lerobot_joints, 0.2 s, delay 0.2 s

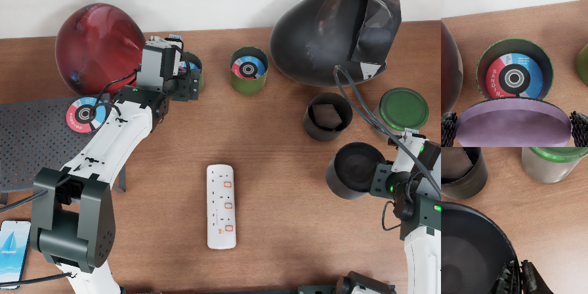R joints -23 58 42 -39 -5 -8, 256 -342 165, 56 -15 -81, -24 -97 1, 4. L joints -17 113 84 -17 -5 -5, 514 109 156, 68 -12 -72, -17 -99 0, 89. Camera 42 10 909, 36 0 -93, -4 -100 -1
{"right_j1.pos": -23.1, "right_j2.pos": 58.0, "right_j3.pos": 42.0, "right_j4.pos": -38.7, "right_j5.pos": -5.5, "right_j6.pos": -7.8, "right_grip.pos": 4, "left_j1.pos": -17.1, "left_j2.pos": 113.4, "left_j3.pos": 83.9, "left_j4.pos": -17.5, "left_j5.pos": -5.2, "left_j6.pos": -5.2, "left_grip.pos": 97}

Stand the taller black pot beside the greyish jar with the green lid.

{"right_j1.pos": -38.7, "right_j2.pos": 71.9, "right_j3.pos": 45.4, "right_j4.pos": -30.0, "right_j5.pos": -8.5, "right_j6.pos": -10.9, "right_grip.pos": 0, "left_j1.pos": -16.9, "left_j2.pos": 112.9, "left_j3.pos": 84.0, "left_j4.pos": -17.2, "left_j5.pos": -5.4, "left_j6.pos": -5.5, "left_grip.pos": 79}
